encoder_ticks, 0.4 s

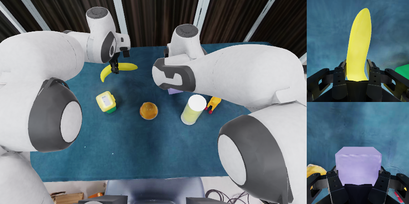R joints 13 25 3 -118 0 143 -42, 574 -81 96, 1 2 -100, 23 -97 -2, 60. L joints -1 32 -3 -104 3 138 29, 654 202 97, 2 1 -100, -99 -17 -2, 36. Camera 139 -3 871, 40 3 -92, 2 -100 -2
2200,2328,2083,711,2044,3672,1572,60,2032,2415,2015,860,2087,3616,2375,36

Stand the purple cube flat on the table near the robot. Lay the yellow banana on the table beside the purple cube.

2218,2263,2081,654,2031,3655,1604,20,2050,2333,2001,772,2079,3607,2432,0
